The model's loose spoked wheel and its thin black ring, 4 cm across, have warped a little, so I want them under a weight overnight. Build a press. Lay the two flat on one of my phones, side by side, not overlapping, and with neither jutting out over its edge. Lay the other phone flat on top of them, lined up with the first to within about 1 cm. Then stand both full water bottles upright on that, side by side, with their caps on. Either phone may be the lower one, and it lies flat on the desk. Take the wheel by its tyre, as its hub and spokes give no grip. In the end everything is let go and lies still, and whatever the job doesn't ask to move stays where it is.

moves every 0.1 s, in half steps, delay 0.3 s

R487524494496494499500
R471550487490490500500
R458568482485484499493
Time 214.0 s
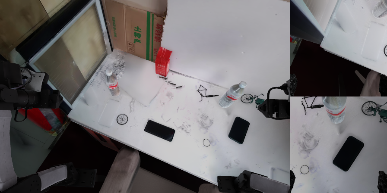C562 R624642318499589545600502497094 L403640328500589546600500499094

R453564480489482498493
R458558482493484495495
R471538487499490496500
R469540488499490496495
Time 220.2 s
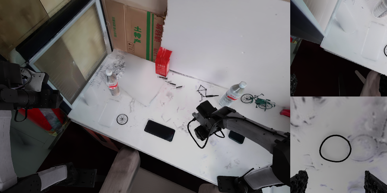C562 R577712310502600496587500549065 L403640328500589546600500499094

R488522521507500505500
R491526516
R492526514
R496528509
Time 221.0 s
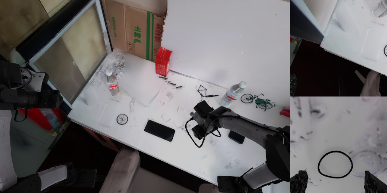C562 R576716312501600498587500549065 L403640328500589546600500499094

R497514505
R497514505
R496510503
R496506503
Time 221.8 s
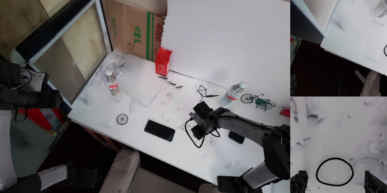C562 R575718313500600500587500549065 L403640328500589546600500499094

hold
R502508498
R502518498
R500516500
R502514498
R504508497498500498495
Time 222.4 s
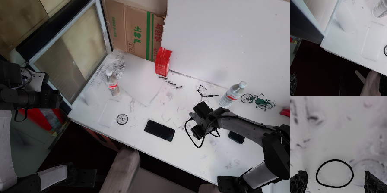C562 R575718313500600500587500549065 L403640328500589546600500499094

R504502497498500498495
R503502495498500498490
R502502498498500498490
R502502500498500500490
R502502498498500500490
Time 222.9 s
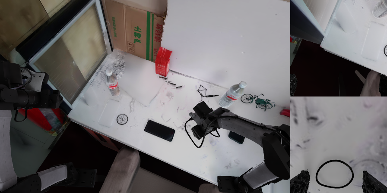C562 R575718313500600500587500549058 L403640328500589546600500499094

R502502498498500498490
R502502500498500498490
R502502500500500498490
R502502500498500498490
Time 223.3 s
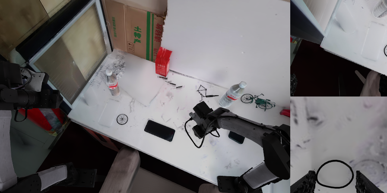C562 R575718313500600500587500549043 L403640328500589546600500499094

R502502498498500500495
R502502498498500500495
R502476498498496500495 L516518501496504501500
R502450500500492498505 L533536504492510500500
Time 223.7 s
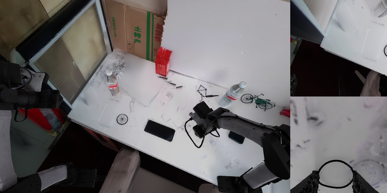C562 R575718313500600500587500549040 L403640328500589546600500499094

R496438499500490498500 L552556504490514500500
R486428503502486500500 L554562508490514502500
R480428504503484504500 L553558510492510502500
R471434499503482504500 L551552511494510503500
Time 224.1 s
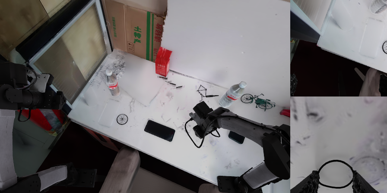C562 R575717312501600498587500549040 L408645328504591541600499492094

R465440499505482503500 L551554512494508503500
R459444500505482503500 L551558512494510503500
R441452499505478503500 L552562514493508503500
R425462500505476503500 L552566516491510504500
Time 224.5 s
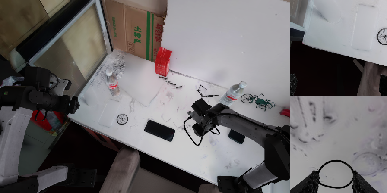C562 R572711313502600497584500554040 L418656328507594534598499482094

R414474498502474502500 L554568518491510504500
R414484496500474500500 L552568516491510506500
R416486498498476498500 L552566514491508506500
R414482500500478500500 L550564515491508506500
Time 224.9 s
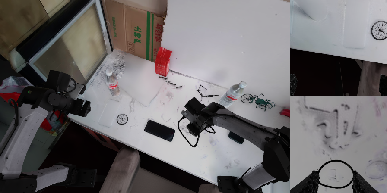C562 R560707313500600500577500564040 L427666329509596527596499473094

R437480500500482500500 L537550511493504503500
R442480495500482500500 L537554511493506505500
R442482495500482498500 L543558510491508506500
R430482497500480498500 L553570508489512506500
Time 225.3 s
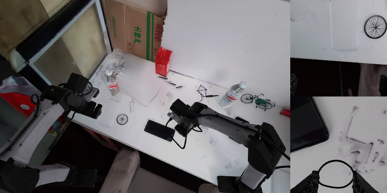C562 R545708313500600500568500573040 L436675330508597521594499466094

R436488496500480500500 L556576505487512509495
R454490495500482498500 L556576505487512509495
R467490496498484498500 L554572508489512508500
R478500500500484498500 L553572508487512509500
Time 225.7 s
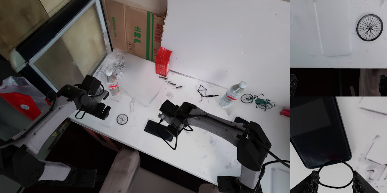C562 R534708313500600500562500578040 L444684331508599515591499458092

R484510499500486500500 L553570508489510508500
R489518498500486500500 L553562510491510508500
R490512500500488502500 L541538514497506505500
R490506502502490502500 L536526517499506504500
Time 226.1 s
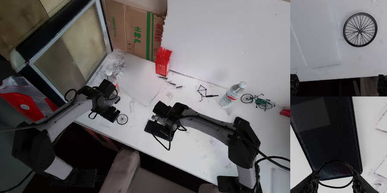C562 R531710312501600499558500581040 L453697331504600506587499450090

R492500502502492502500 L530520517499504504500
R494498501502492502500 L529524511497504505500
R494498501502494502500 L523526506497504505500
R494498501502494502500 L519522504497504505500
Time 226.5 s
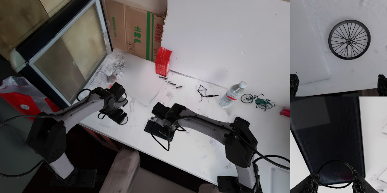C562 R530712312502600498556501583040 L460703333503600504584499446090

R494498501 L518516507497502505500
R496498503 L516514507499502504500
R498498502 L515514505497502505500
L513516502497502507500
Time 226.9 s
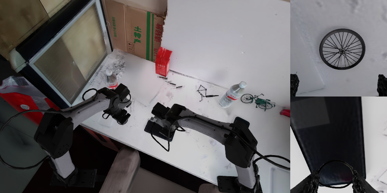C562 R530712312501600499555501584040 L463707333502600502582499443090

L513516504497502507500
L506512501497502505500
L502506502
hold
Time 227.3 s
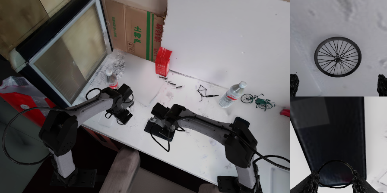C562 R529712312501600499554501584040 L466709333502600501581499442090

hold
hold
hold
hold
L495504497
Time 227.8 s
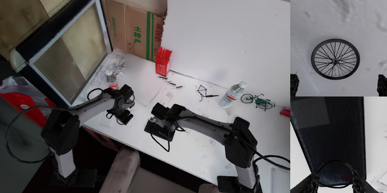C562 R529712312501600499554500584040 L466710334501600501581500442090

L495502495
L495500495
L497500494
L497500494
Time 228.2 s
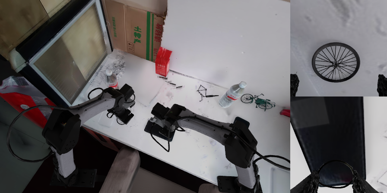C562 R529712312501600499554500584040 L467710334501600501581500442090

L497500494
L499500496
hold
hold
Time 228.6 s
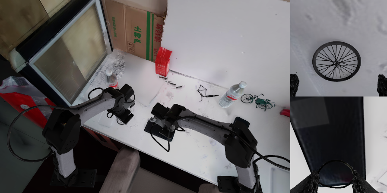C562 R529712312501600499554500584040 L466710334500600501581500442090

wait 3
R500504502 L498512500
R498510502 L498520500
R498514502 L498528502
R500518500 L498530502
R502520500 L498532502
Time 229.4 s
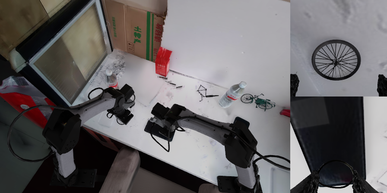C562 R529712312501600499554500584040 L466710334500600500581500441090

R504524497 L496532501
R507526497 L496534499
R507528495 L494532501
R509524494 L496526501
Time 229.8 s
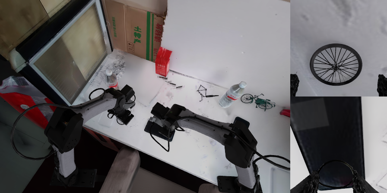C562 R528712313499600500554500584040 L466713334500600500581500441090

R509522494 L496520501
R509518494 L496516499
R509518494 L494516499
R511516494 L493516497
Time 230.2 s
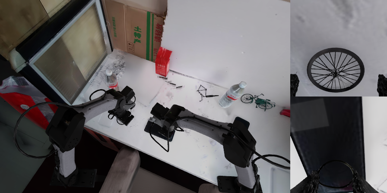C562 R528714313499600501554500584040 L466715334500600500581500441090

R511516492 L494514499
R509514494 L496512499
R506510497 L498506502
R502504500
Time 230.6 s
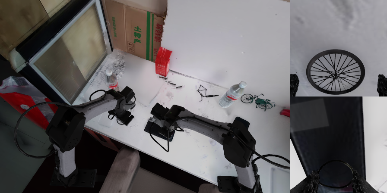C562 R529715313500600500554500584040 L466716333500600500581500441090

hold
hold
hold
hold
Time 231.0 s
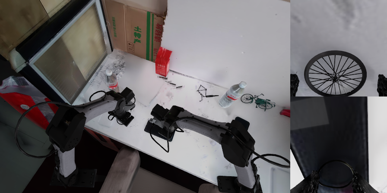C562 R529716312501600499554500584040 L466717334500600500581500441090

L498508498
L498518498
L500516500
L500514500
L498508498498500502495
L498502498498500502495
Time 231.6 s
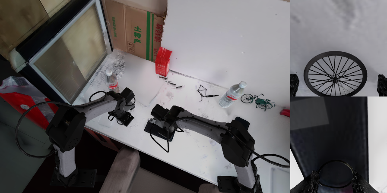C562 R529716312501600499554500584040 L466717334500600500581500441090

R500498500500500500514 L499502496498500500490
R500498500500500500511 L500502498500500500490
R500498500500500500506 L500502498500500500490
L500502498498500500490
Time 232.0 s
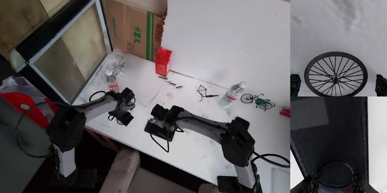C562 R529716312501600499554500584044 L466717334500600501581501441082

L500502498498500500490
L500502498498500500490
L500502498498500500490
L500502498498500500490
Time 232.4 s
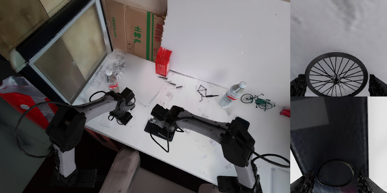C562 R529716312501600499554500584051 L466717334500600501581501441068

L500502498498500500495
L500502498498500500495
R502474500500504500500 L500502498498500500495
R502450500500506502500 L500502498498500500505
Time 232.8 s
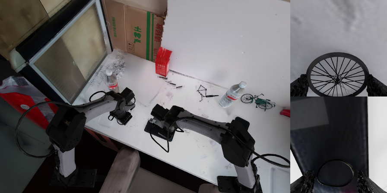C562 R529716312501600499554500584051 L466717334500600501581501441067

R512434498500512502500 L500476498498504500500
R516418499500518502500 L500450498498508500500
R530418496503524504505 L506430497498514500500
R542420498503528506505 L512414500502518500500
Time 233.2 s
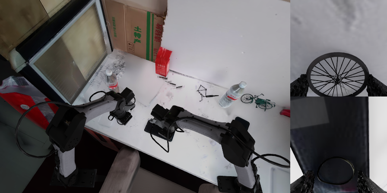C562 R530715312503600498555500584051 L466717334500600501581501441067

R559436499505532505508 L524418495504524497500
R574458492503534504505 L529428490504528497500
R584476490500538502510 L542440486504534497500
R584480492503540504508 L552448486505540495500
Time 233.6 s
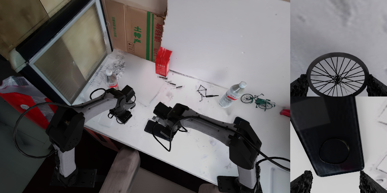C562 R534707311501600499563500578057 L466712334498600498578501437067

R567478501505536507505 L547458489505536495500
R564476506510538508508 L546470487503538495500
R565478510510540510507 L548476487502540498500
R563480508510538508500 L548480487502538498500
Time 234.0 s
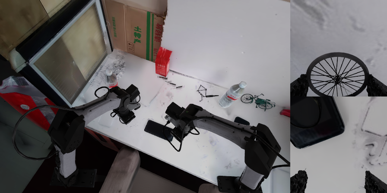C562 R551707308505600495577499564068 L474707331499600500564501424067

R569482509510538508507 L552480486502540498500
R569482511510538508506 L552480484502540498500
R567484509510536508500 L549478489502538498500
R568484513510538508505 L550480486502538498500
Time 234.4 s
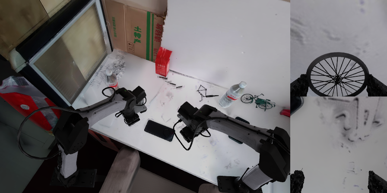C562 R562707307504600495586499551076 L480707329499600500551500414067

R572486515509538506505 L550480486502540498500
R566486514507536507500 L546480487502538498500
R568488515509536506505 L548480485502540498500
R572488515509536504505 L550478484500540498500
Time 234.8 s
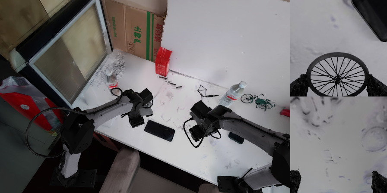C562 R575707307503600496594499534084 L488707327499600500535500406067

R566488514509534504500 L548478485500538498500
R570488517509536504500 L550480484500540498500
R573490520509536504500 L547480481500542500500
R571490519509534504500 L543480481500538500500
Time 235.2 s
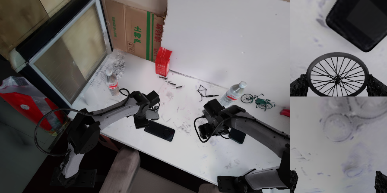C562 R587707309502600495599499515088 L495707326500600500517500402067

R571490521509534502505 L545480481500540498500
R574490522509532502505 L547480479500540500500
R568490524509530502500 L544480483500538498500
R572490525509530502500 L541482482500538500500
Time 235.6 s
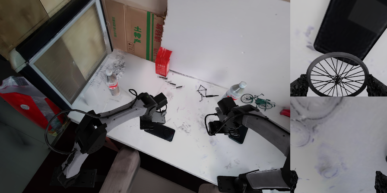C562 R599707311501600495600499496090 L502707323499600500499500400067

R573492531508530500500 L537482481500536500500
R570492533508528500500 L533482483500532500500
R573494541508528500500 L527484483500528500500
R572494545508526500500 L522486486500524500500
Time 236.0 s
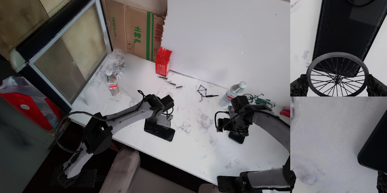C562 R612707312500600496597499476093 L510707322500600501482501402067

R572492545508526500500 L516488489500520500500
R550492537508518500500 L513486491500516500500
R541492533508514500500 L509492492500514500500
R534492530508512498500 L507496493500512498500
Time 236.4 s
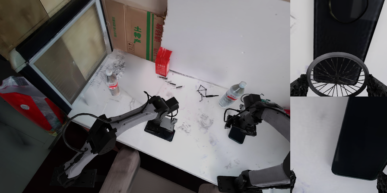C562 R623708316500600496592499460093 L513707320500600500471500404067

R538492529506514499500 L509500492500510498500
R536492530506514499500 L509502492502508498500
R532492526506512499500 L509506492502508498500
R527492523506510499500 L509508494502508498500
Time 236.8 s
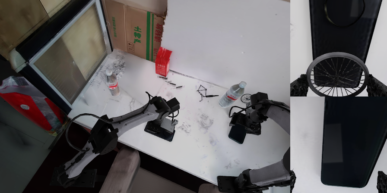C562 R629708318499600496589499454093 L514708320499600500467500406067

R526492519506510499500 L509506496502508498500
R527492521506512499500 L511506496501506496500
R527492521506512499500 L509508496502506498500
R523490522506510499500 L509506496502506498500
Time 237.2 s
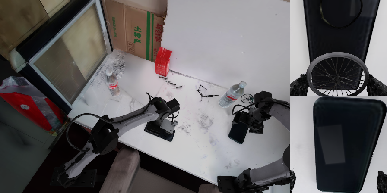C562 R632708320499600497587499450093 L514710319499600500465499406067

R516490519506508499500 L509500496502506498500
R511490516506506499500 L509498496501504496500
R509492515504506499500 L509496496501504496500
R509492515504506499500 L509496496
